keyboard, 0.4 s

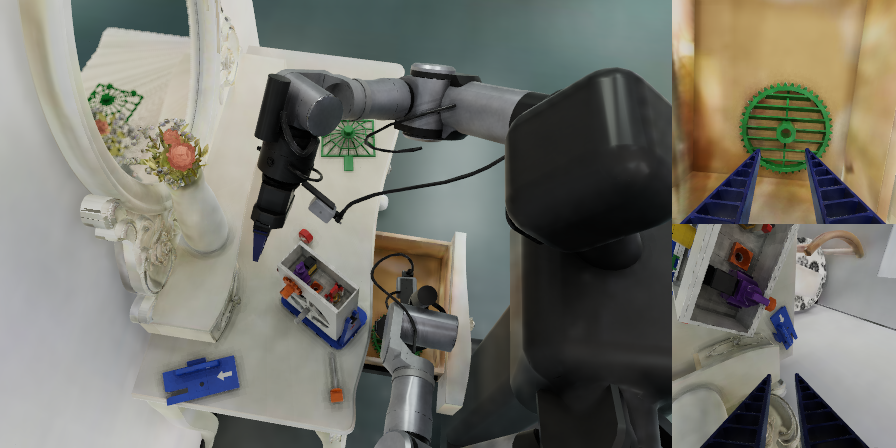R -136 867 432, -23 81 -54, -10 -57 -82, 26. L 145 1196 397, 0 95 32, 100 2 -6, 46. Camera 1124, 0 87 49, 100 0 0

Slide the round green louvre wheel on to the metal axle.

R> x1 L> a1 f23 i10 e6 l1
